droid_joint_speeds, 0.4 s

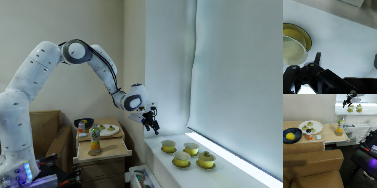R joints -23 34 2 -111 -4 166 -2, 665 -247 163, 33 -12 -94, 30 95 -1, 85. Camera -204 -847 558, 77 62 -13, 62 -78 -1

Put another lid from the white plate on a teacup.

[0.36, -0.03, 0.06, -0.13, -0.14, 0.04, 0.09, 0.00]
